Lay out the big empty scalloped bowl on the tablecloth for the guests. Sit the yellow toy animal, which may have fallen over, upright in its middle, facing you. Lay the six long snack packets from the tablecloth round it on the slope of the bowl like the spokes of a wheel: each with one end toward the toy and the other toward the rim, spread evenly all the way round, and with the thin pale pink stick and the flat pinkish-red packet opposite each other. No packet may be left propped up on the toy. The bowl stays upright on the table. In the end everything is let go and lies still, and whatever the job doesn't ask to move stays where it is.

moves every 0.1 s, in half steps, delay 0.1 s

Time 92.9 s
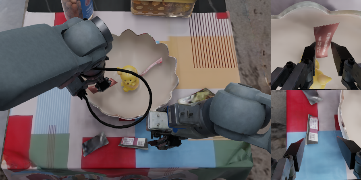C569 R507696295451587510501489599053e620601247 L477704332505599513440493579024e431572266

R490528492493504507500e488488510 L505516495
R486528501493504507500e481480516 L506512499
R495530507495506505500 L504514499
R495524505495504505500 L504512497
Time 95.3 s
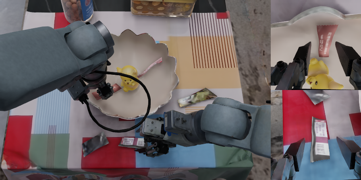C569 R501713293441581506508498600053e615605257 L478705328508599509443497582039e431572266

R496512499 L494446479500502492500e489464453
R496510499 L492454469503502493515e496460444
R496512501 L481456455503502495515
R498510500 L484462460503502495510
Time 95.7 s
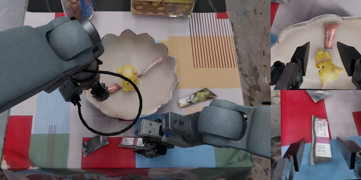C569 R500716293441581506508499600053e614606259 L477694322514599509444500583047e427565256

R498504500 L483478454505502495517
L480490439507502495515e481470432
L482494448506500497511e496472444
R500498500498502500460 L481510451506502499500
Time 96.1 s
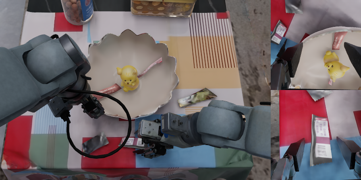C569 R500717293442581506508499600053e614607260 L474690312518598513446499584067e421560245

R500498500498502500460 L483524444507502497500
R500500500500500500460 L486526446
R500500500500500500471 L491534451501502496500
R500500500500500500471 L493540461503502495500
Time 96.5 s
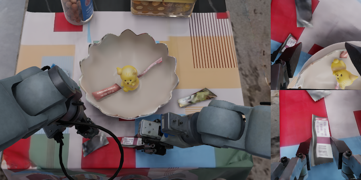C569 R499717293441581505508499600030e614607260 L472695303519597517447496585068e418559239

R500500500500500500471 L492542457499502496500
L495526472
L497520482497500496500
L497520486499502494500e474516511
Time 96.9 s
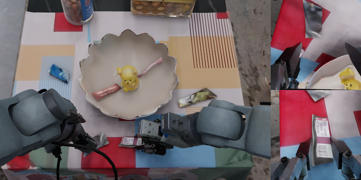C569 R499717293441581505508499600030e614607260 L471701296522596517448497586068e415560240

L497524482e474516513
L499520486
L500514488497500496500
L499512492
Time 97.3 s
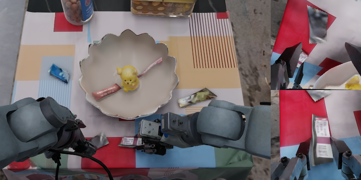C569 R499717293441581505508499600030e614607260 L471705294525596516449498586068e412563242

L499512492
L498512490499500496500
L498512490
L497508494
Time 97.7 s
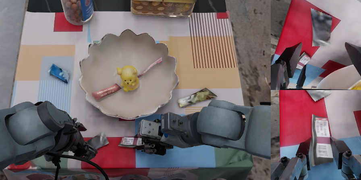C569 R499717293441581505508499600030e614607260 L471707292527595516450500586068e410564243

hold
hold
hold
R504470497500504500490 L500510502500502500500
R507440495498506502490 L501522504
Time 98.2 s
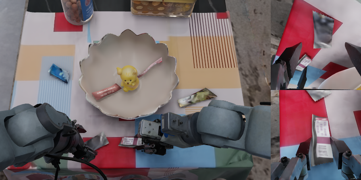C569 R500716293442581506509499600030e614606259 L471709291527595515450500587068e410565244

R503442493 L501520504
R506444499500506502490 L500516502
R510436498498510500490 L501514504500502500500
R508424500498510500490 L500516502
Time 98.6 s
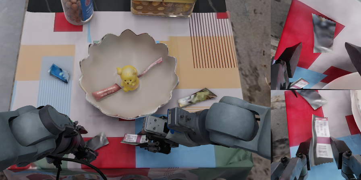C569 R502705293441581508514501599030e618604251 L471712292527595515451501587068e410566248

R504450499498506500490 L500510502
R505456517497506494490 L500510502
R512450530494510489490e469438496 L501510504500502500500
R511434547498510488490e458422494 L501512504
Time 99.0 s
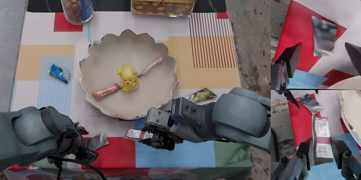C569 R503695294444582508520504598030e619599247 L471715292528595514451501587068e410568250

R517462560497510482490 L501512504
R516486574494512479490 L500512502
R512494575492512479490e420440540 L500510502502502502500
R511504571494512479490e414444541 L501506504
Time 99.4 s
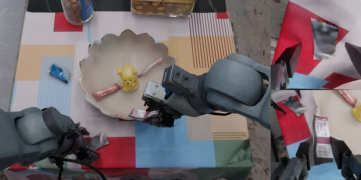C569 R506688306456589508528506596030e607586250 L472717292528595514452501588068e411569253

R520518574496512476490
R519524570494512479490
R518536562495514483490e418476540 L500500500500500500460
R517546556497514482490e418480538 L500500500500500500460
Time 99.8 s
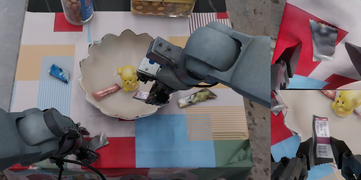C569 R509692319470595507537505593030e592579259 L472718292528595514453500588063e411569253

R522550553499512482490 L498500502500500500460
R515532536500508490490 L494498501500500500460e495500497
R510534522501508494490e448488514 L496498501500500500465
R507538515501508494490e437484512 L496498501500498500465
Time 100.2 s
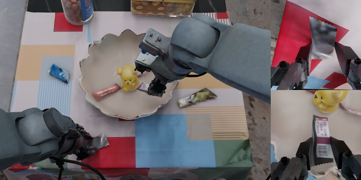C569 R511700328479598508544502590030e580578266 L472717292528595515453500588035e411569253

R513538514500506492490 L498498500500500500466
R509528515501506494490
R504524511499506496490e457494508
R501520506e454490505
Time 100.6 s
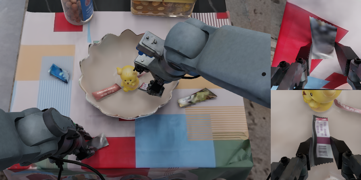C569 R512706330483598509548500588030e571577268 L472717292528595515453500588035e411569253

R505516505
R503514506
R501514504
R501516504502502498490e481500506
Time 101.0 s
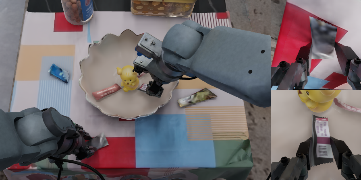C569 R512709331484598509549500587030e566576270 L471717292528595515453500588035e411569253

R501514504e478498504
R502508502
R502502502
hold
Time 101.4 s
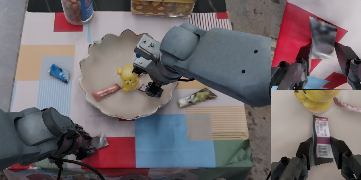C569 R512711331485598509550499587030e564576270 L471717292528595514453500588035e411569252

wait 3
R500500500500500500516 L506470497502490502490
R500500500500500500516 L509442494505482503490
R500500500500500500513 L514452497504492501490
R506478501498496500505 L516446497505484503490
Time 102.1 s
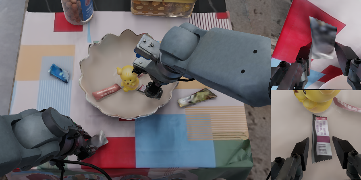C569 R512711331485598509550499587041e564576270 L472710292526595518446499584035e412565246

R513458502498492502500 L520428496507468503490
R520444508499486504500 L531414504507468505490
R523442506499480504500 L534416508501468506490
R530442509501476504507 L543428533495468505490e547478479
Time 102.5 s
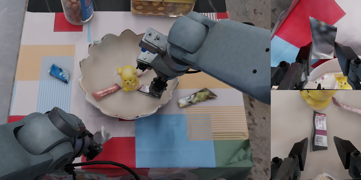C569 R515703331483598506541502591044e567574267 L476697290518595523428497569035e417557235

R534444506501474504507 L549442554493470505490e552490515
R540450505500474502514 L553468565489472504490
R542456504502474502510 L547488568485472505490
R529472505502486500507 L530496549490482502490e518522562
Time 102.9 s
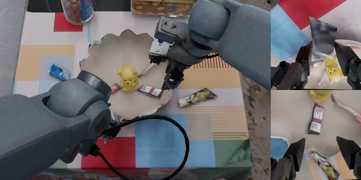C569 R522693332480598503522502597055e571571262 L485687299510598518414499551035e429555236

R537484501504486497500 L524502552491482504490e504532573
R550490495505476495500 L536510550480474502490
R538494495504486497500e539506489 L531508545488484502490
R535508491502486498506e540514497 L519514549491482504490e518536562
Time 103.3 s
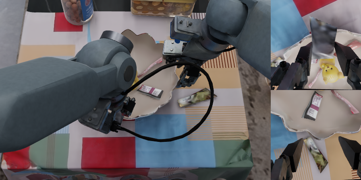C569 R530690333482598504509498600059e575570259 L491688309505599509407502537035e436560250

R539520489501476496506 L522528551483474505490e486570600
R529516491499484496505 L523522538488484500490
R526524489500484498500 L524534528489482498490
R535534489500476498500 L519552527484474503490e520558565
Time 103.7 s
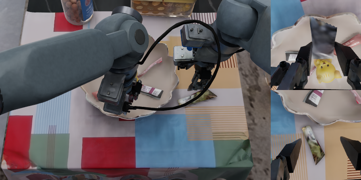C569 R537692332484599503496496600065e580572259 L494692317502600500403502523035e437570264

R530530488497486496500 L508548523489482504490e498560564
R522530490498488498500e520520510 L512544512490484500490
R519532492498482500500e525522512 L514540508490482500490
R516534489496484501500 L506546509493484503490e492556544
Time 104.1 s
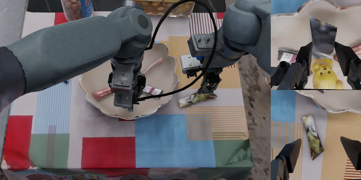C569 R543698331486599501483496598065e583574260 L496701320501600492400502509035e439579273

R511522494498490498500 L501534508494488503490e471554540
R511518496498492500500 L510522498495494497490
R511518496498490500500 L508516500
R511520496498492500500 L504514501498498500490e475536521
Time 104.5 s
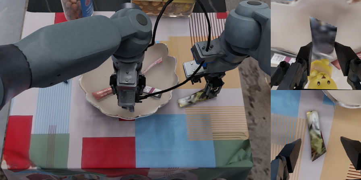C569 R545703330485599499474498597065e584577262 L496707322500599489400501501035e437587279

R509516496498492500500 L504514499e468546524
R509514496498494500500 L510512498
R507514497498494500500 L510510498
R507514497498494500500 L504510499498498500490e477538517
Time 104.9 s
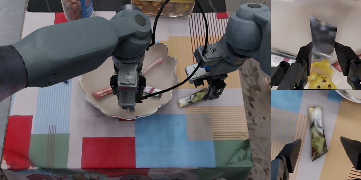C569 R546706329485599497469498595065e585579264 L496709322500599489400500500035e433593282

R507512497e513512504 L504510499e469546520
R506506499e513510502 L509508496
L507502497
hold
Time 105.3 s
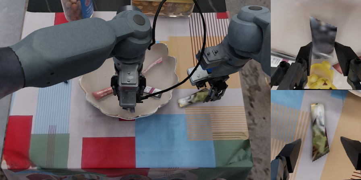C569 R548708329485599496467499595065e587581265 L496711322500599488400500500035e429598285

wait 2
R500514498 L502500500500500500516
R497526496 L502500500500500500516
R495530497 L489476504500496500514e473508497
R497528496 L475450507500492500500e460498491
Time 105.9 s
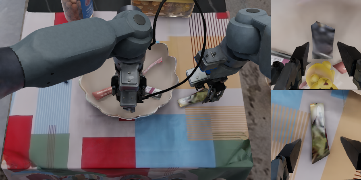C569 R547711329485599496467499595065e587582266 L495710322500599488400499499047e428598284

R497524496 L468442512497482496500
R497520496 L458444516498474498500
R498514498 L461458518500476500500
R500514498 L457462520500478498500
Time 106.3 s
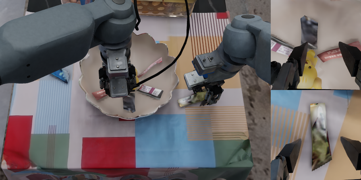C569 R547715328485599496467499595065e587584268 L488700324502599486401500485049e421596282

R500514500500498500500 L449460522498474498500
R500512498 L452466525500476498500e479474477
R498506500 L454470527501478496506e481472475
L445470531501474496506
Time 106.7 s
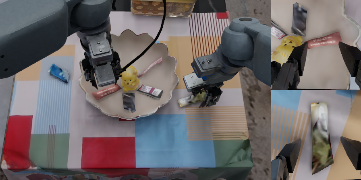C569 R547717328485599495467499594065e587585269 L480693328507599485405502469050e415593278

Re508504499 L450476528501476496500
R500500500500500500460e508504499 L450484528501478494506
R498500500500500500460 L444488529500474492506e472490479
R500500500500500500460 L450492526501478496500e482486481
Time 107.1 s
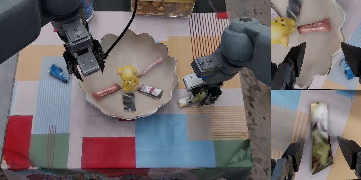C569 R547717328485599495467499594046e587585269 L470689334514598487412506454057e409592274

R500500500500500500464 L446498526501478496507
R500500500500500500472 L442504529499474492506
R500500500500500500472 L446506526499476494500
R500500500500500500472 L453518523495478495500
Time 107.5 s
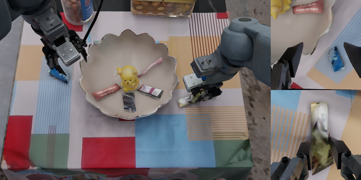C569 R546717328485599495467499594029e587585269 L459688339520597490421510439065e403592271

L450526526493474495500e493512503
L447528522495476497500e496508503
L455534523494478499500
L463540521492478500500
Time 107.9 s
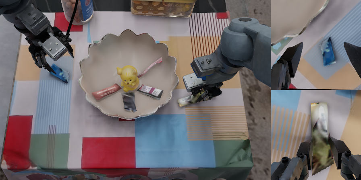C569 R546717328485599495467499594029e587585269 L450693344525596490432510427065e401595271

L465544519490480502500
L481526510494488501500
L485522509496492501500
L488522510496490501500
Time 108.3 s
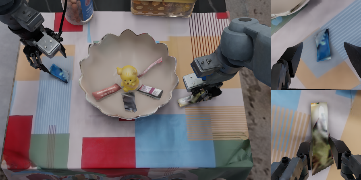C569 R546717328485599495467499594029e587585269 L445699347526596488441506419065e401599274

L487524508494490501500e519506515
L491520506494492501500e521500512
L487516507496494503500
L489514506498494502500
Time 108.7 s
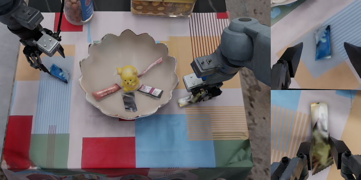C569 R546717328485599495467499594029e587585269 L443703348527595486446503416065e404601276

L491514504498494500500
L493514505496496501500
L493514505496496501500e516504511
L496508503e513496506
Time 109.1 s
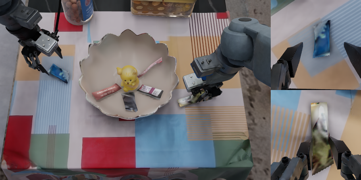C569 R546717328485599495467499594029e587585269 L441706349527595485450501414065e404603278

L494502501
hold
L503496504
L502498502
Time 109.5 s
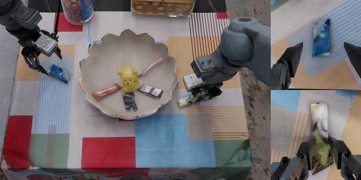C569 R546717328485599495467499594029e587585269 L440707349527595485450500413065e406603278

hold
hold
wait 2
R507470505500492502490 L502512500
R512442510499484506490 L504524499
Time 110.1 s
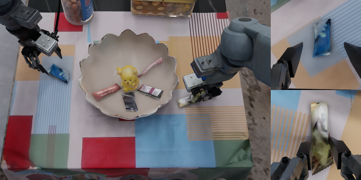C569 R547717328485599495465500594029e587585268 L440707350527595485450501413065e406603278

R509450517501490506490 L502522498
R508450521503486506490 L501522496
R508440519503474507490 L502522498
R509440527505478507490e526506487 L499520496
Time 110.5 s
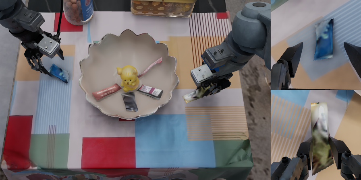C569 R549706329482598492454499589029e590584265 L441710350527595485450501413065e406604279

R499442529509478504490e522504488 L499520496
R486438531513474506490 L502520498
R484446525511480504490 L502518498e511500506
R475456529516480501490 L500516498e511498504
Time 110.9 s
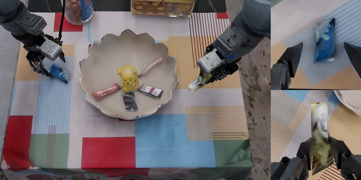C569 R548694335479598495440491579029e593583263 L442713349527595485450501413065e407605280

R460458534524476498490 L498516498
R463470521516484499490 L498510498
R463480517517484495490 L500508498
R458486526525480491490 L500504498
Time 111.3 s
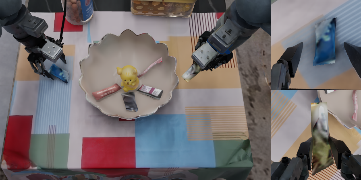C569 R543688341481598505430483569029e591580261 L442715349527595485450501413065e408605281

R442484527528476489490e483486497 L500504498500500500460
R446490526528478487490e482490501 L498504498500500500460
R439496524526478487490 L498502498500500500460
R444502525526478485490 L498502498500500500464
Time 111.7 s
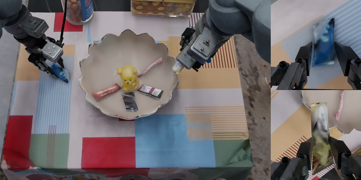C569 R534685348489597523419478554029e586577261 L442716349527595485450501413034e408605281

R446506526528480485490 L498502498500500500468
R448510528525480483490 L498500500500500500468
R446516528523478479490 L498500500500500500468
R445522533523476479490e458516536
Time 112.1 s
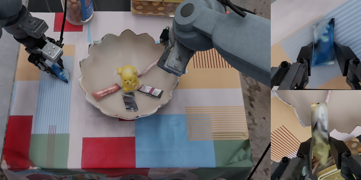C569 R524686355496591541409480537029e577574264 L442716349527595485450501413033e408605281

R442530529517476481490e466530545
R440538526511476482490
R455526521506482487490
R456528514502482489490e482536536
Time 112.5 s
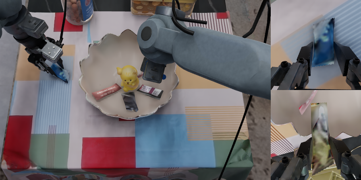C569 R513692361501586551402490519029e568578271 L442716349527595485450501413033e408605281

R448532516499478486490e484548544
R444538506496480491490
R453532501497484493490
R466528494495484493490e497538527
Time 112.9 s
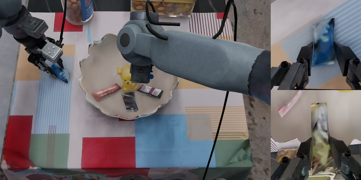C569 R504698364502586551400498506029e563585278 L442716349527595485450501413033e408605281

R468526492495486495490e511544526
R474524491495490497490
R478516492495492497490
R485514495498494498490e511530516
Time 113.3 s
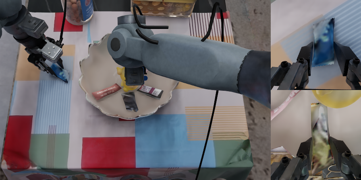C569 R499702363501587549400503497029e563592282 L442716349527595485450501413033e408605281

R491514498e521538516
R490518492
R488514492498498500490
R491514494
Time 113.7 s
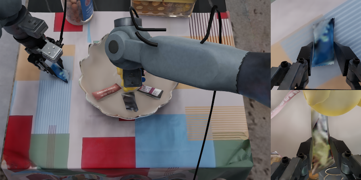C569 R497705362500587549400503495029e565597284 L442716349527595485450501413033e408605281

R491514496498496498490e513534514 Le509494502
R493508497e514530512 Le509494502
R493504495
R497500496
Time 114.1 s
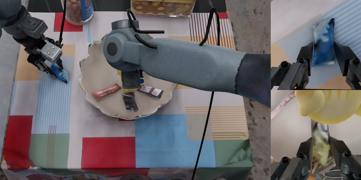C569 R496707362500588548400504493029e566600286 L441716349527595485450500413033e409605281

hold
hold
hold
hold
hold
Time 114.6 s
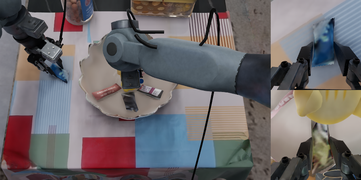C569 R496707362500588548400504493029e566601286 L441716349527595485450501413033e409605281

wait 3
R500500500500500500516 L504470501497500496490
R500500500500500500516 L507440503497500493490
R500500500500500500513 L506446511499498494490
R511476496500500500505e530510496 L510430512
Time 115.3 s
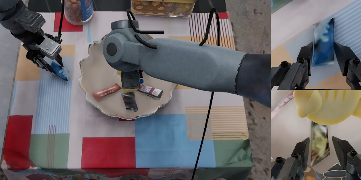C569 R496707361500588548400504493040e567600286 L443709349530594483450500413033e409603280

R524452489e551502488 L518408509
R541442480 L530398517512500512490
R556442471501500504500 L536412516519500527490
R563452470 L538442499515502528490
